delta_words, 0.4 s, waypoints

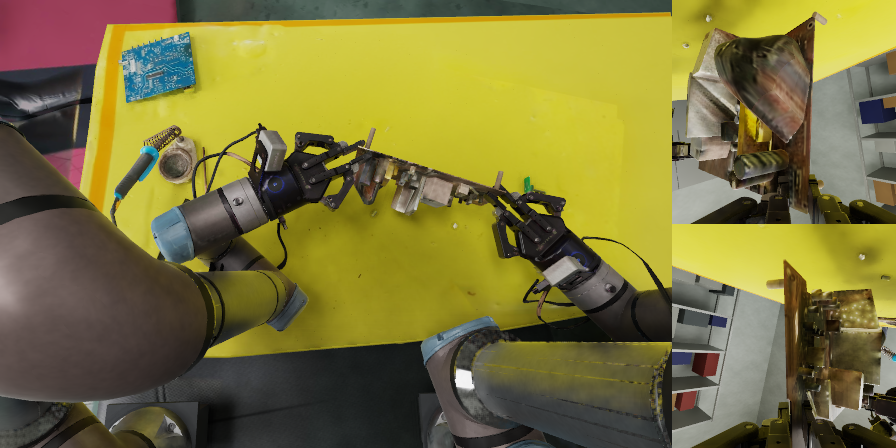R 268 564 208, -69 -4 72, -72 19 -67, 13. L 48 535 267, 88 3 47, -46 -16 87, 17. Camera 748, 2 96 27, 100 -2 0

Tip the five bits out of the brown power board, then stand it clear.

R right 2 up 33 near 18 tipaway 23 cw 1 tipright 2 close 13 L right 2 up 47 near 27 tipaway 23 cw 1 tipright 2 close 17
